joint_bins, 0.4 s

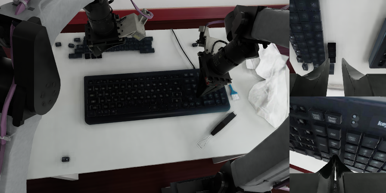R joints -14 105 65 -53 -20 -13, 268 -244 32, 3 34 -94, -3 -94 -34, 0. L joints -26 141 128 -73 6 64, 438 34 46, 2 -12 -99, -100 1 -2, 21. Camera 45 -1 558, 40 -14 -91, -16 -98 8

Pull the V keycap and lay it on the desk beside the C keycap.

128 128 128 128 128 128 0 91 84 56 144 126 94 76
